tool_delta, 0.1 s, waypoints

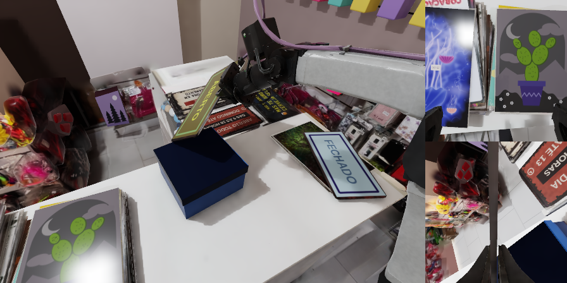R 22 312 516, -57 62 53, 69 72 -9, 4. L -383 257 63, -16 89 42, 93 -1 37, 90. Camera 568, 0 69 72, 100 0 0

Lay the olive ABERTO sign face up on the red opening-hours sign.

R532497507510516512496
